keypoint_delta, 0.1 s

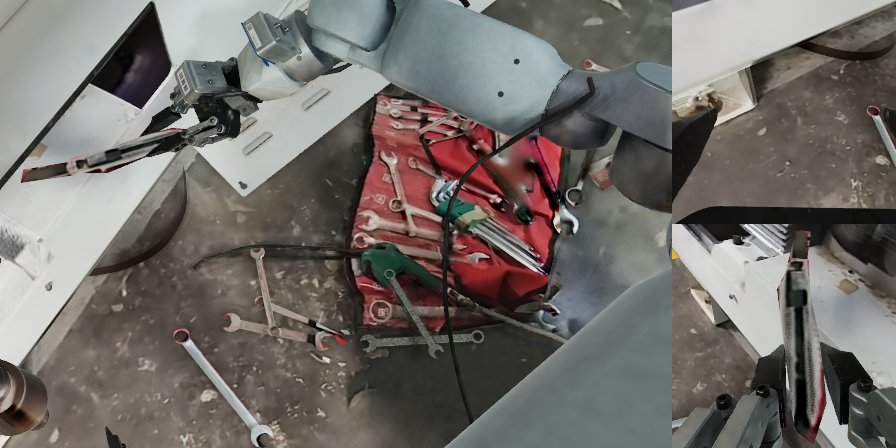R -225 870 524, -82 52 -24, -39 -21 90, 23. L -304 954 175, -40 57 72, 87 -2 49, 101. Camera 1202, 0 90 43, 100 0 0

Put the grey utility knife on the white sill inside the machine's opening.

R476508511491496522509506481
